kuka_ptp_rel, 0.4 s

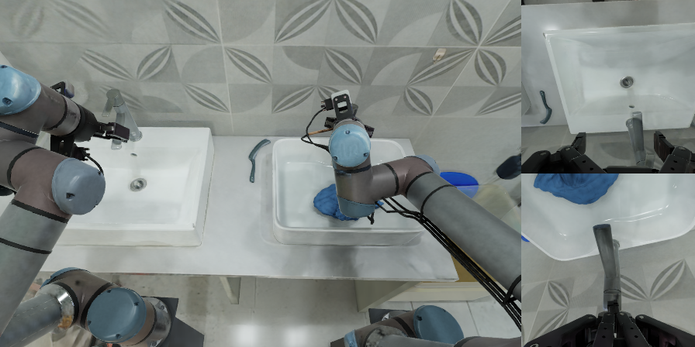R joints 109 -99 121 -160 -118 23, 506 -194 359, 78 -23 -58, 29 96 0, 0. L joints 72 -126 112 -102 -80 -15, 375 439 409, 47 2 -88, 0 100 3, 87. Camera -95 28 970, 56 3 -83, 5 -100 0

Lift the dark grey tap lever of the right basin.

R: PTP_REL {A1 -1.65, A2 0.93, A3 -3.47, A4 1.94, A5 1.24, A6 -1.22}
R: GRIP(0.0)
